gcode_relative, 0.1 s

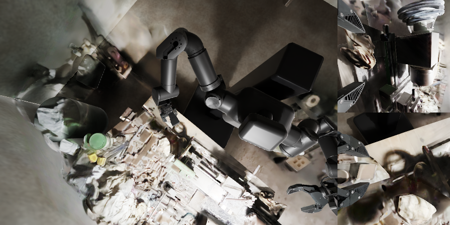R 171 -372 59, 13 25 -96, 85 -53 -2, 63. L 262 445 232, 74 -30 -60, -37 -93 1, 108. Camera 278 -325 1176, -12 -6 -99, -49 87 1

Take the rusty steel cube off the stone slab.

T1 G91 G1 X0.4 Y0.8 Z-5.5 A0.0 B0.0 C0.0 S59.9
